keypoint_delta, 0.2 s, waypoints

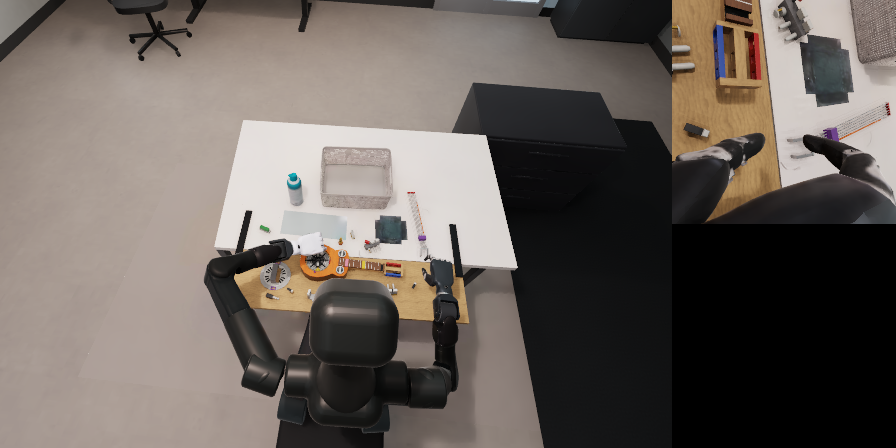R 356 1129 504, -34 74 58, 17 -55 82, 26, tips -17 93 168, -16 144 177, -33 104 137, -39 104 115, -53 104 115. L -62 1197 593, 3 99 10, 99 -4 10, 26, tips 42 109 148, 41 162 145, 50 116 106, 63 116 91, 86 113 82. Camera 1286, 2 86 52, 100 -2 0

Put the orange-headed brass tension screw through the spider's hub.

R478504519485494496485501490t500499500 L480499494510499503501502494t500501500i500499500l500500500
